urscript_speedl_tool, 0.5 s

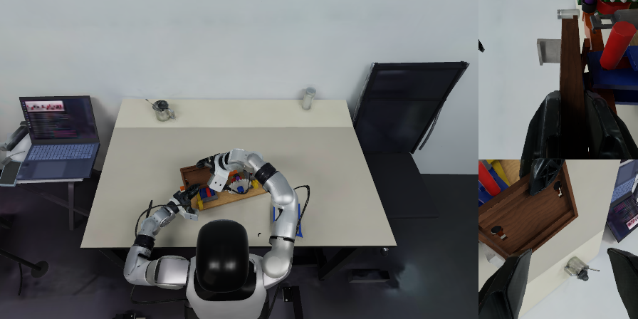R -99 827 534, -64 73 26, -75 -66 1, 58. L -134 930 519, 66 6 74, -9 100 -1, 16. Camera 1068, 2 82 57, 100 -2 0

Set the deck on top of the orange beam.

speedl(in_tool([0.000, 0.000, 0.000, 0.00, 0.00, 0.00]), a=5) # right
rq_move(65) # right
speedl(in_tool([0.000, 0.004, -0.004, 0.01, 0.04, 0.00]), a=5) # left
rq_move(255) # left
